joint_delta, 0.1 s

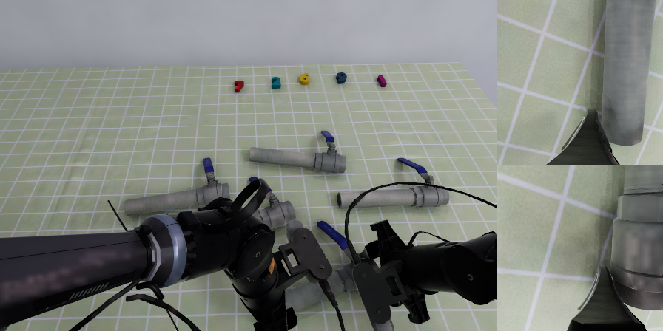R joints 28 85 -24 14 12 -94, 220 -158 24, 37 22 -91, 86 30 42, 43. L joints -56 97 -55 -12 42 24, 162 11 42, -4 -20 -98, -95 -31 10, 56. Camera 32 38 551, 62 0 -78, -2 -100 -2

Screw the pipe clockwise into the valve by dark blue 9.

R505502498469509535488 L642596442293667755494
